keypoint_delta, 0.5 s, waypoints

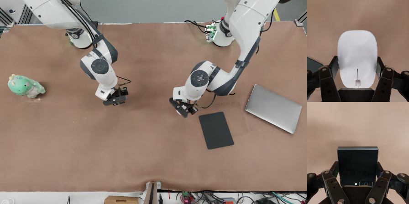R -238 874 337, -3 100 -1, -96 -3 -28, 72. L 174 868 271, 1 100 -2, -65 3 76, 62. Camera 938, -2 94 33, 100 2 0

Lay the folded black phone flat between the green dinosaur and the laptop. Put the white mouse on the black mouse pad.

R283479532469497493545503514 L670505388514497460484501550
